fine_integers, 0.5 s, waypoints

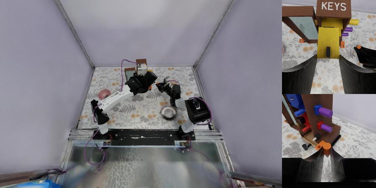R 403 -125 154, 76 65 -2, 65 -76 -1, 16. L 335 14 299, 89 9 -46, 11 -99 2, 52. Camera -173 -1 957, 51 2 -86, 1 -100 -2
40270,-12534,15394,-18262,-6652,-17911,1641,33496,1393,29924,-26433,-1555,-16144,5214

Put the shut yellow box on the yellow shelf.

40567,-12450,15977,-18130,-6634,-18068,0,35433,608,29117,-26603,-1141,-16072,1158
